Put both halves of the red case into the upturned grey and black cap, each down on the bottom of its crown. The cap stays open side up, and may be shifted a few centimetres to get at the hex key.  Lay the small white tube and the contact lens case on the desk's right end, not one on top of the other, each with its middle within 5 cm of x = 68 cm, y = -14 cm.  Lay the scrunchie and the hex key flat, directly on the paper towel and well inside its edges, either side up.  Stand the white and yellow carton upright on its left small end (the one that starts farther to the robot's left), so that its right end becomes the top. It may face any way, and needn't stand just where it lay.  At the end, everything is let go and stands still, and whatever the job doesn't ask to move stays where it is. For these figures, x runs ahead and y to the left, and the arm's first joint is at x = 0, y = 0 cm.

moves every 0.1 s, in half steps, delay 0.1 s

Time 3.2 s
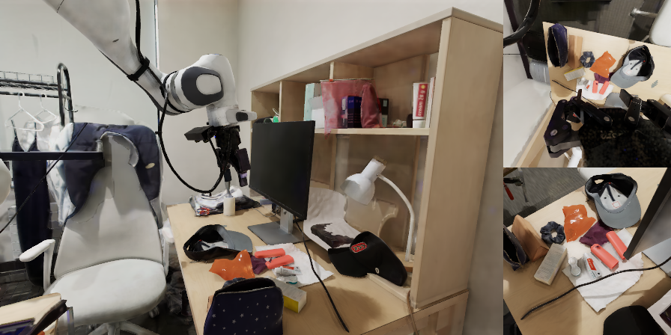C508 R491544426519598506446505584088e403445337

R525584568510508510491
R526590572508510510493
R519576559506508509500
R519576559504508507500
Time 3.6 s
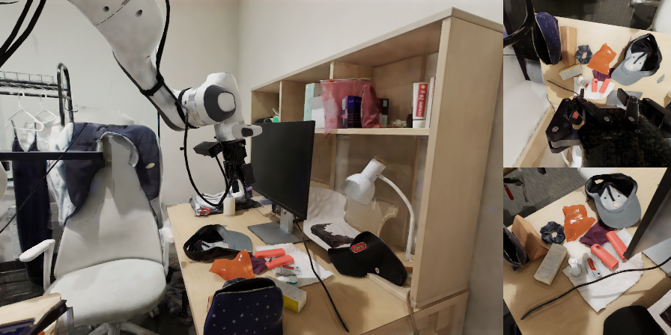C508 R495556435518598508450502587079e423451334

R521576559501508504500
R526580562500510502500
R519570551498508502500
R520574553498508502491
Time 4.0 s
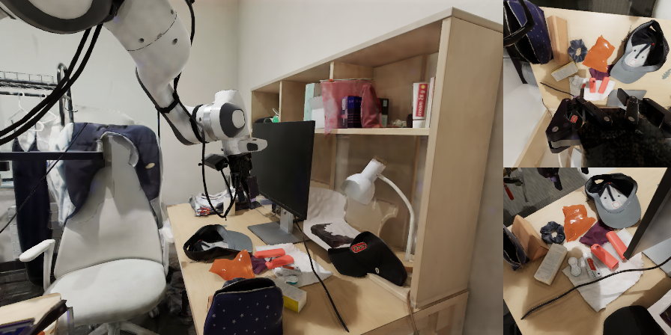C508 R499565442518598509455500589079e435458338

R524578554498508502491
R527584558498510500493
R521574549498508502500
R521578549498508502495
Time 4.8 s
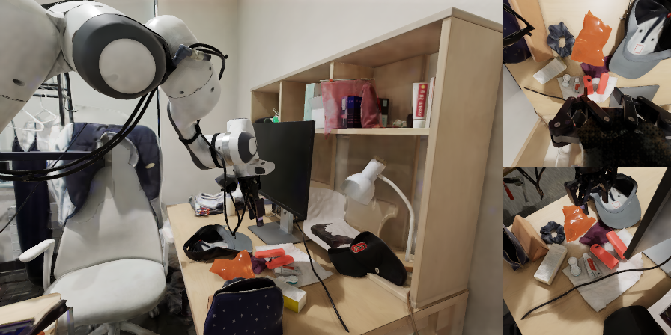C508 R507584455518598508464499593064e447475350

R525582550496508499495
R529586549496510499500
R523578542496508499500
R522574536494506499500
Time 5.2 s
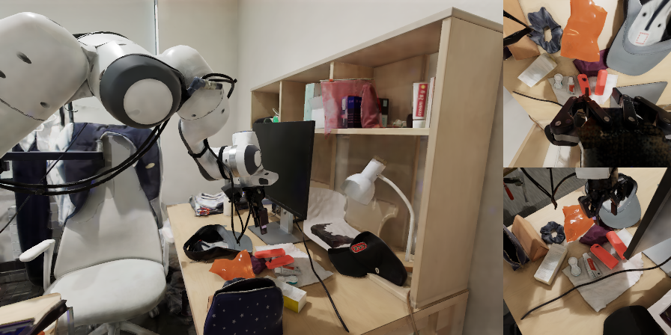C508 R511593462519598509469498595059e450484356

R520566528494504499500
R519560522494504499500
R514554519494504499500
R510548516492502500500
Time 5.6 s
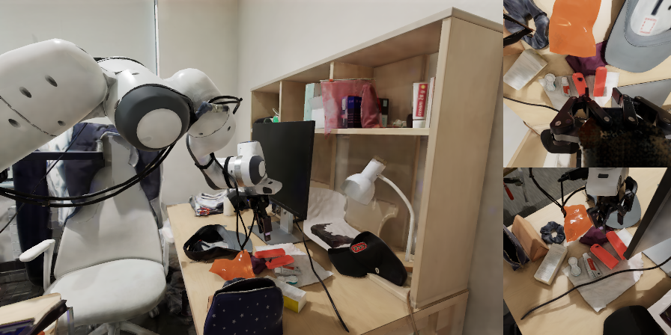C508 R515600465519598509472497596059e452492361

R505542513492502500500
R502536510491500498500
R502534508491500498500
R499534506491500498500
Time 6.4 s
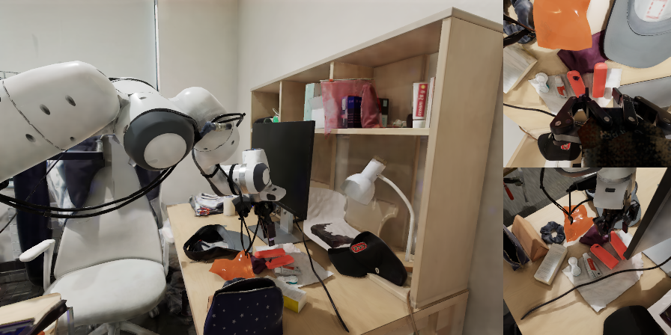C508 R518605469519598509474496597059e453499365

R489520498491498498500
R487518497489498498500
R487518497492498500500
R487514499492498500500
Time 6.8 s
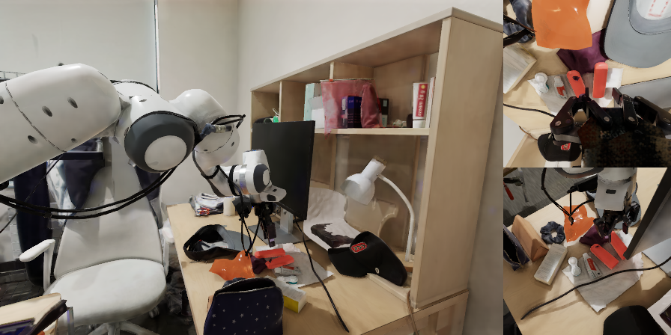C508 R518606468520598507474499597059e452500366

R492510500
R496504499
hold
hold
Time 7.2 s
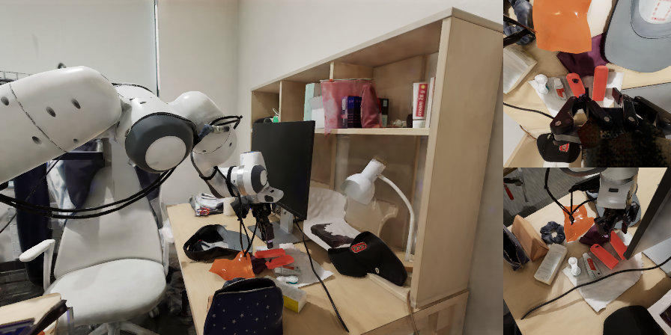C508 R517608469521598505473501596059e451500367

hold
hold
hold
hold
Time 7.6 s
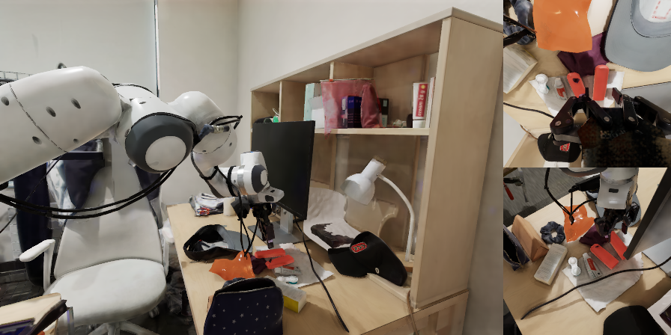C508 R517607468520598504474501597059e451501367

hold
hold
R501518504502500502494
R502532508502504502494
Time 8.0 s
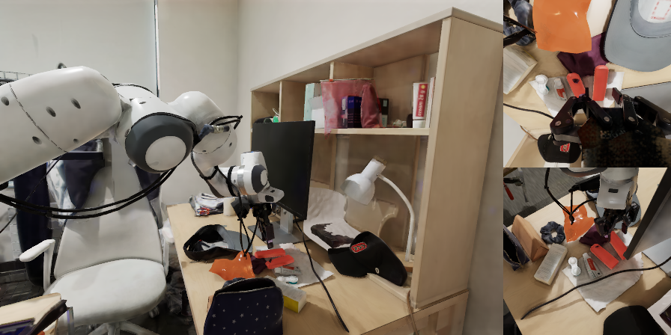C508 R517608468520598504474501597058e451501367

R504538509502504502495
R504542511
R505538513
R505532515
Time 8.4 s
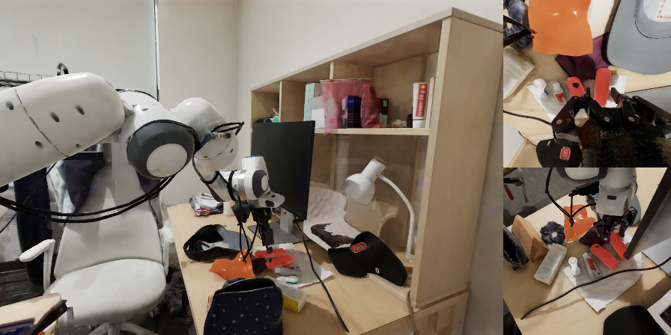C508 R517613468518598504475501597053e452504368

R506526517
R508522517
R508520517
R507520515503500495500
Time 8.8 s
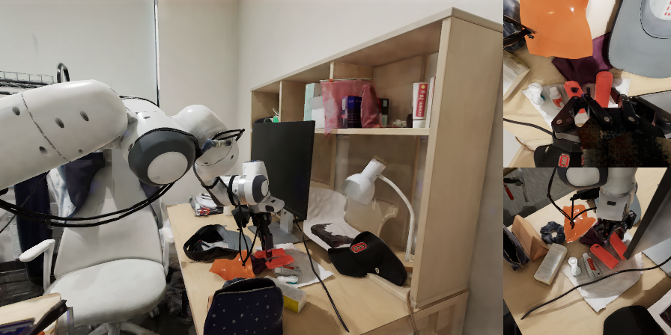C508 R516617468517598504476501597053e452507369

R507518515503500495500
R507512513503500495500
R509508512503500495500
R509504512503500495500
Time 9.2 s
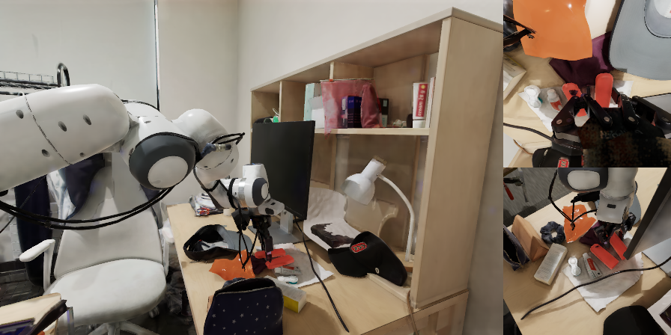C508 R516619468517598503476501597053e452509369

R509502512503500495500
R507502513503500495500
R507502513503500495500
R504502511
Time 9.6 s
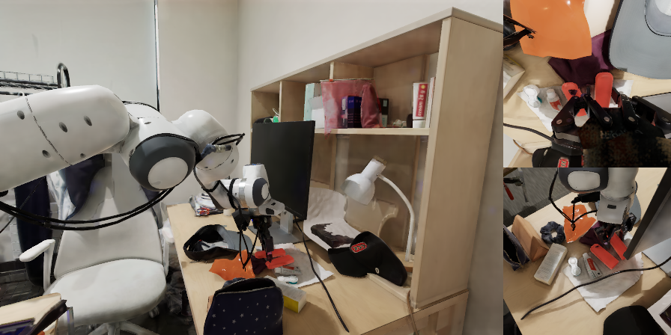C508 R517619469518598504476500597053e452509370

R504502507
R503502503
hold
hold
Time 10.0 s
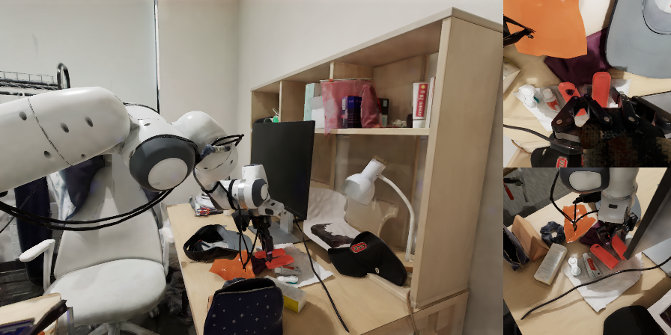C508 R517619470519598505476500597053e451510370

hold
hold
hold
hold
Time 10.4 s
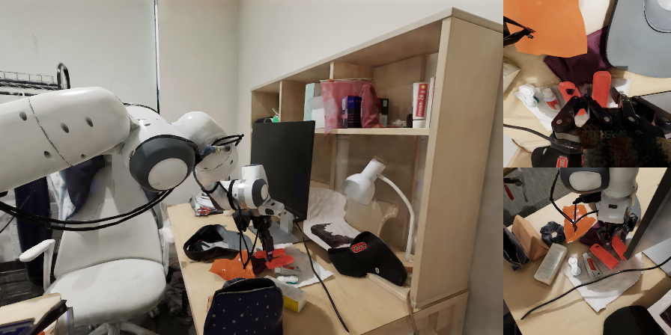C508 R518619470519598505476500597053e451510370

R500500498500498500460
R500500498500500500460
R498500498500500500460
R498500498500500500460
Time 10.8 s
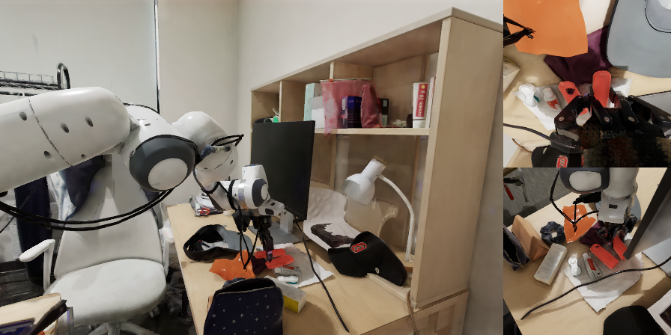C508 R518619470520598505476500597034e451510370

R498500498500500500465
R498500498500500500465
R498500498500500500465
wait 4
R498460498500496500490
R497420497500492500490
R493382497500474502490
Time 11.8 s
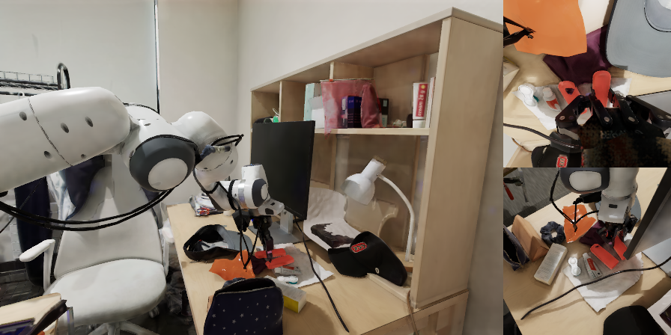C508 R518618471520598506476499597034e452507370

R486356493498458500490
R459372490494446501490
R430400487492442502490
R433442484493456504490
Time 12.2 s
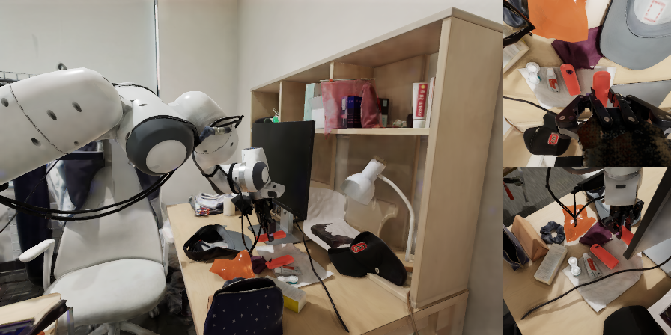C508 R516600474520597512457498590034e452499366

R419468487493458504490
R414480490495456503490
R421484495497460503490
R418482497498460500490
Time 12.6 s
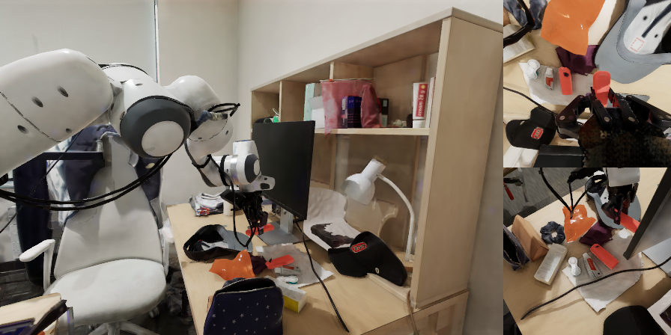C508 R506598474516598513442498582034e451493363

R416480500498458498490
R418478501498458498490
R415478502497456497490
R413478502497454497490
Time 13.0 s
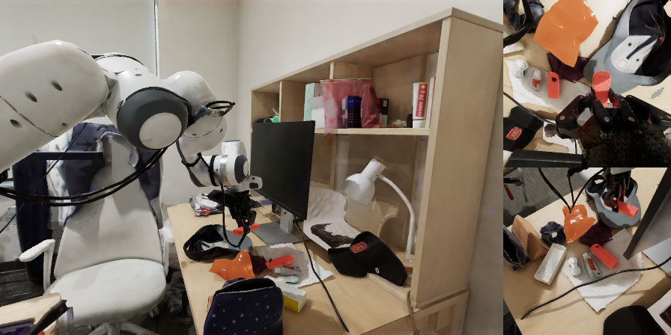C508 R491598477512598516427498568034e450489362

R420478501499458496490
R421484503499454496490
R421490503499448496490
R433516502499444496490
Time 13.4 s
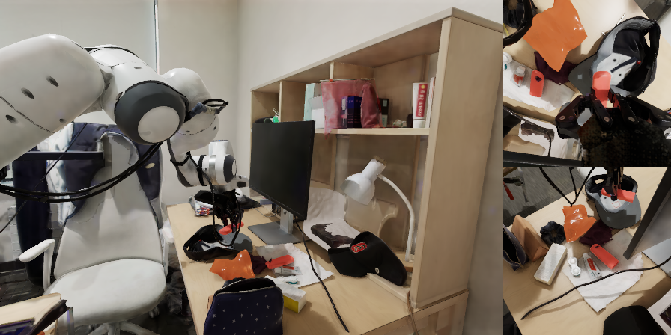C508 R477598479509598518414498551034e449487362

R445538502500444498490
R465540501502456498490
R485550505502466500490
R499550506504474499490
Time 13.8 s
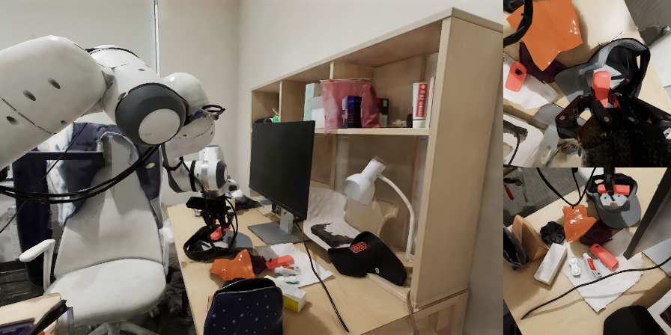C508 R469605478506598519405500531034e450488362

R508548509502480500490
R512542510502482500490
R513532514502486500490
R516524517503488497490
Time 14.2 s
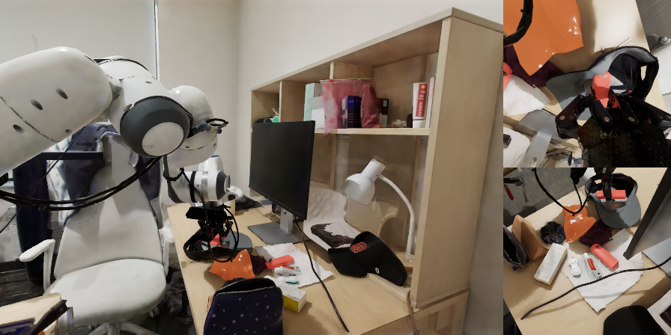C508 R467613477503598519403499524034e451493362

R518518519503490497490
R519514521503490497490
R519512521502492498490
R519512521502494498490
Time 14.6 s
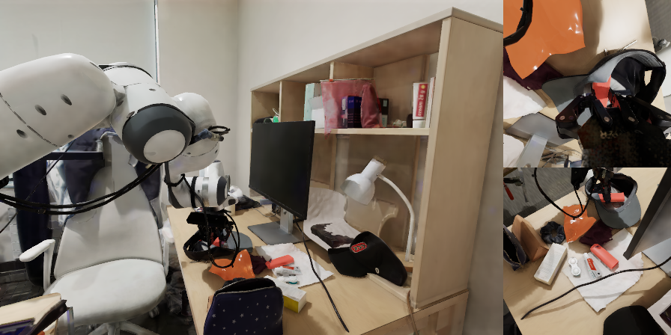C508 R467616477502598520402498522034e452495363

R519514521501494496490
R517510521501494496490
R517504521503494495490
R517500521503496497490
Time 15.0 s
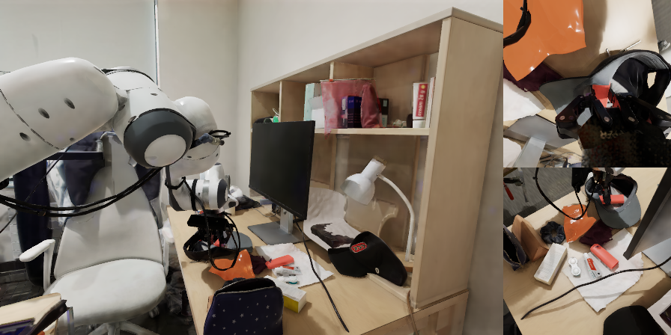C508 R467618477502598519402498521034e453496363

R518496519
R520496516
R518496517
R516496515
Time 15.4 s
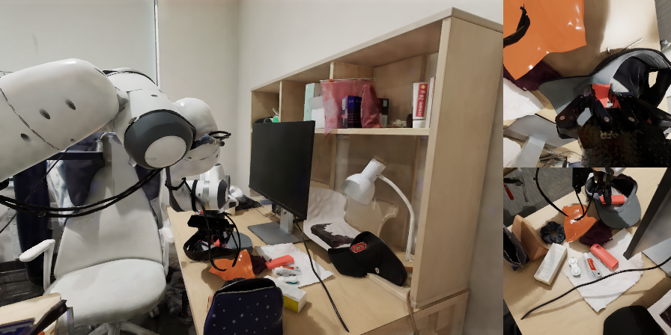C508 R468618478503598520402499520034e452497364

R509498512
R504500507
hold
hold
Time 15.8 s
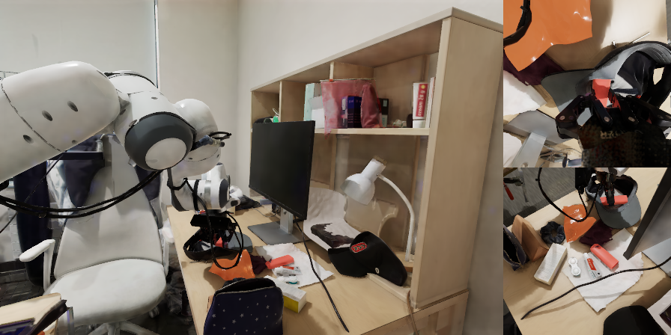C508 R470618480504598521402500519034e452498364

R497500497
R497500497
R497500497
R497498497
R499498496
R499498496
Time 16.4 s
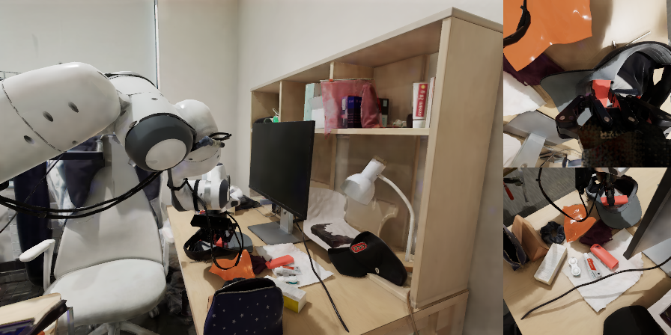C508 R470618480503598521402499519034e452498365

hold
hold
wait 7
R499498496498500498514
R499498496498500498511
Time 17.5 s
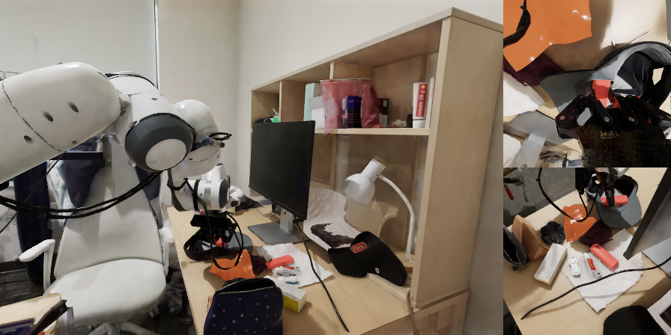C508 R470618480503598521402499519034e452498365

R499498496498500498511
R500498498500500500505
hold
hold
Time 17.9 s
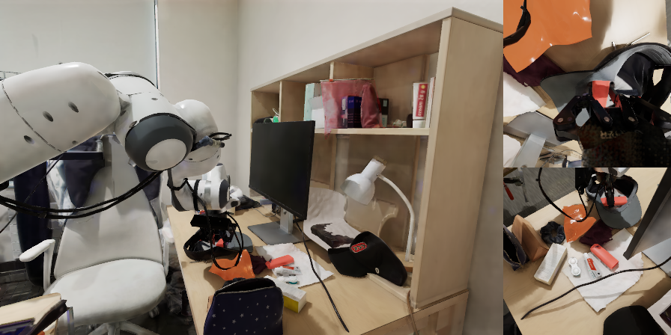C508 R470618479503598521402499519045e452497364

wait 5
R500460500500504500500
R500420500500508500500
R514382491498522500500
R526362478496536501500
R548390459494548501500
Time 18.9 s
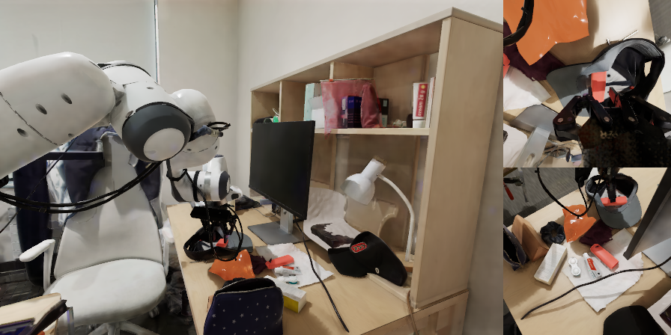C508 R471608480503598521403498524045e451493363

R564426445494552501500
R553466452496542501500
R559492452498538502500
R564506454498536502500
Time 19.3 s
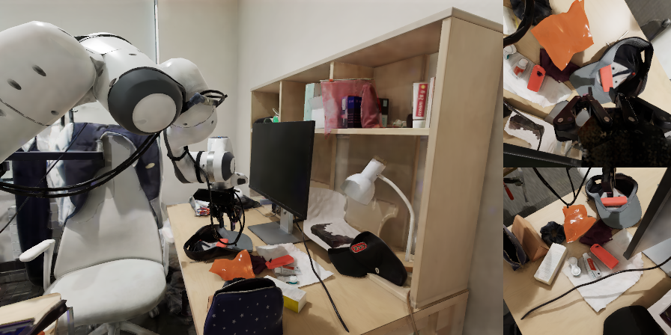C508 R480595473508598517411499546045e449483357

R573506451498538502500
R558502465498530502500
R560498467500530502500
R567496467500532502500
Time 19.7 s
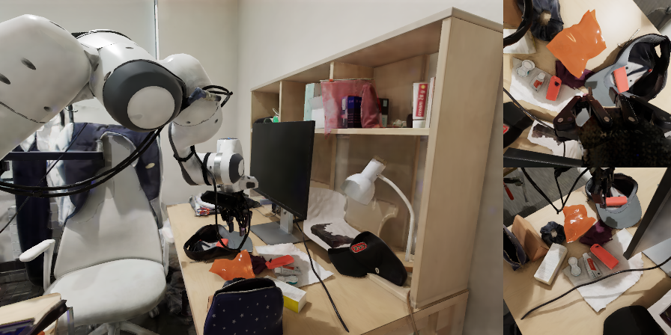C508 R490597466508599515419498558045e450482354

R577496461498536500500
R565496472498530500500
R567496471498532500500
R571498470498534500500
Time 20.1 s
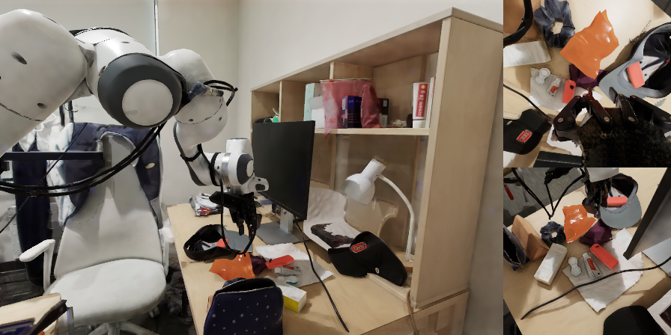C508 R499596459509599512428498569045e451482352

R580498464498536500500
R566498474500530500500
R567500471500530502495
R571502468498532502495
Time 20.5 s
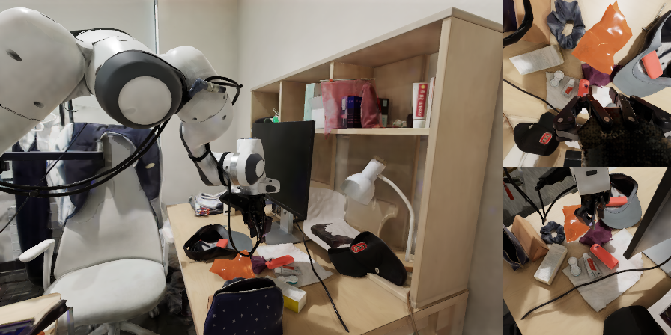C508 R509596453511599510438499579043e452482351

R580504462498536502500
R564504476498530502500
R564514476500534502500
R563524478501536504500
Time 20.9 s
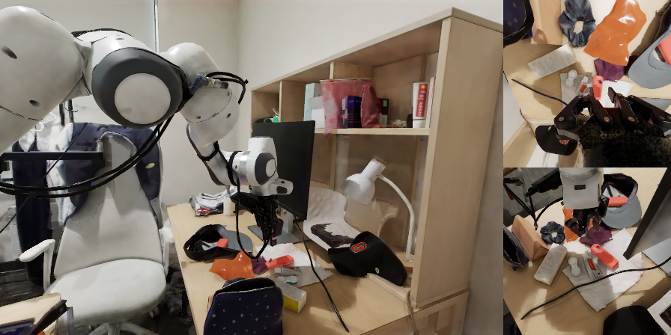C508 R519595446512599507450500587040e453482349

R559530481499536504500
R549544491499534504500
R537552502501528504500
R525558511501524504500
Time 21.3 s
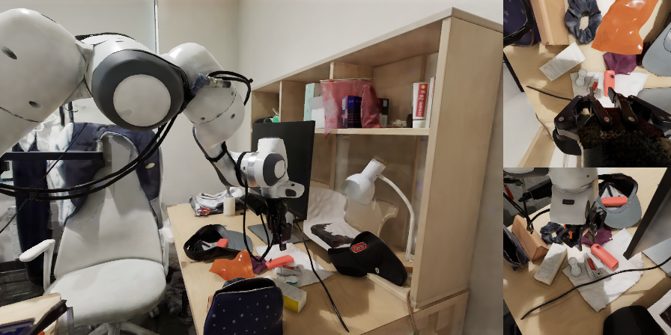C508 R526597440512599504464500593040e454484349

R520556516500520502500
R516550517500518502500
R516544517502516502500
R516540517502514502500
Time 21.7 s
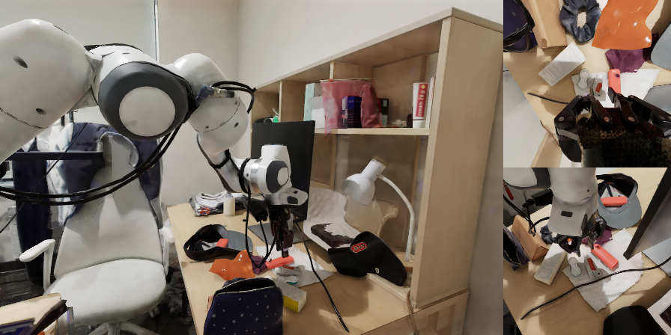C508 R527602440511599503471500596040e455487350

R517540515502514502500
R517542515502514502500
R516538517502512502500
R512534520502508500500
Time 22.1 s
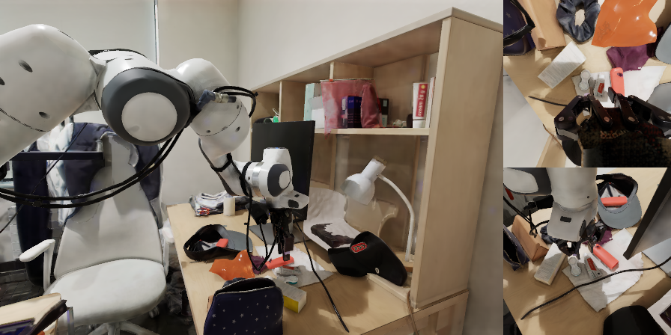C508 R528604439511599502475500597040e456489351

R509528521502506500500
R509526521
R509524521
R508524519
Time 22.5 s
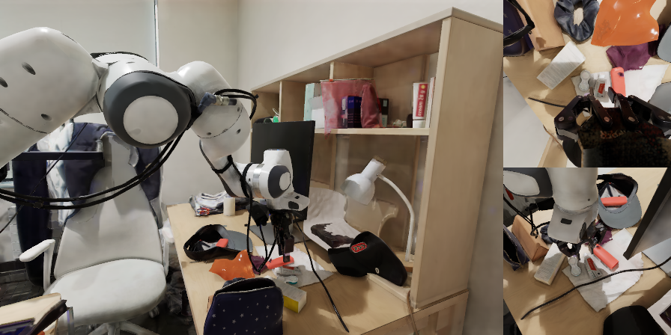C508 R529605439511599502477500597040e456490352

R508522517
R508518510
R508510507
R506502501
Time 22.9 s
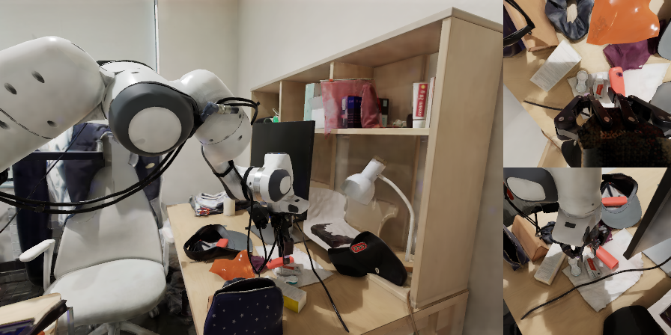C508 R529608442510599503478499598040e457493353

R506496499
R502494498
R500494498
R495496497
